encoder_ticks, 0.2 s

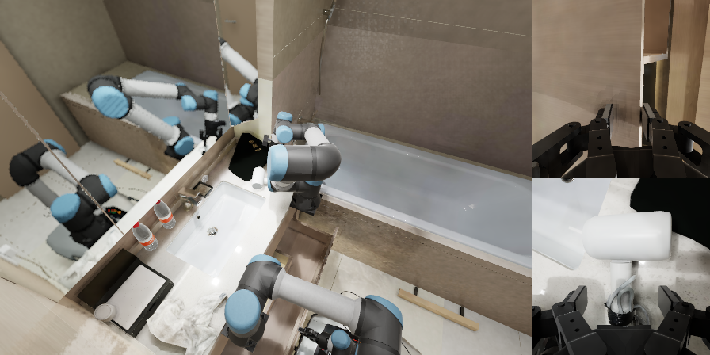R joints -244 -123 147 -97 -77 -87, 237 -381 751, 8 35 -93, 37 -88 -30, 70. L joints -357 -5 100 -125 -87 92, -222 169 239, 86 -1 -50, 50 -1 86, 29. Camera -164 482 1742, 29 -59 -75, -89 -45 0
-728,646,3721,943,1173,1062,70,-2011,1986,3186,628,1061,3095,29

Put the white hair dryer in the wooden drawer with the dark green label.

-725,655,3731,924,1174,1065,70,-2011,1986,3186,628,1061,3095,29
